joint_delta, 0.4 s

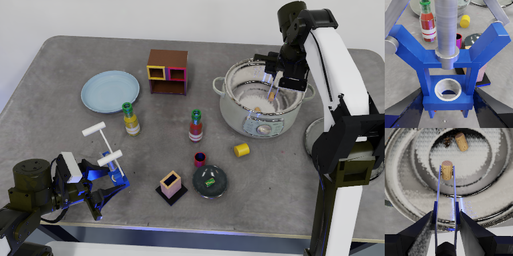R joints 8 121 128 -72 7 -160, 498 -253 195, 39 -5 -92, 20 98 3, 27. L joints -9 34 12 -9 40 23, 202 159 115, 53 -73 -42, -81 -59 1, 46. Camera -78 -30 726, 58 2 -81, 5 -100 1

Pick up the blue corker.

R535474563372458616473 L501502506497497500454
